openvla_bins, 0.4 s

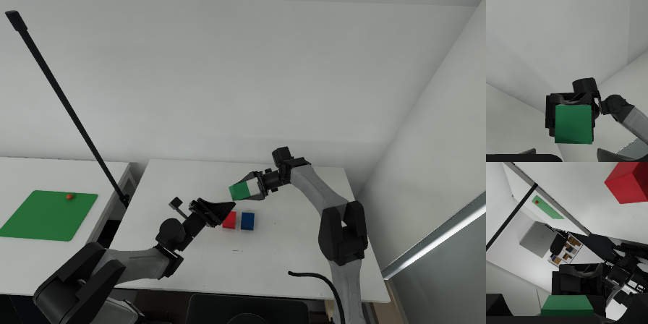R -14 97 761, -94 32 14, 30 95 -10, 45. L -47 144 747, 62 -67 41, 37 -22 -91, 74. Camera 853, 2 -69 -72

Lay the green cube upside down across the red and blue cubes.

128 128 128 128 128 128 0 143 111 136 129 129 129 255
